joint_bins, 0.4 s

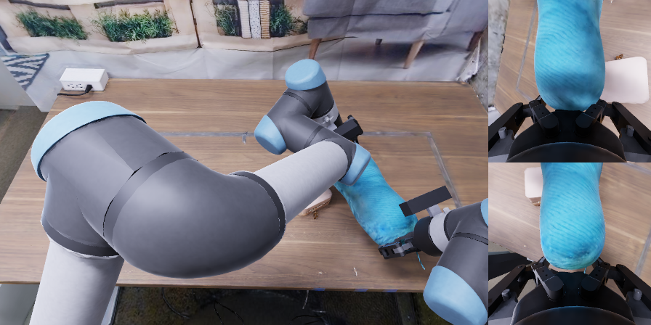R joints -219 -105 146 -139 -75 -61, 371 -296 104, 27 12 -96, 39 -92 0, 85. L joints -220 -51 83 -139 -112 117, 613 -202 107, -3 -46 -89, -35 84 -42, 85. Camera 91 47 795, 58 0 -81, 1 -100 0

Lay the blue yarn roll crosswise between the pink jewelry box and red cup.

129 128 128 131 129 114 255 130 118 148 112 132 114 255
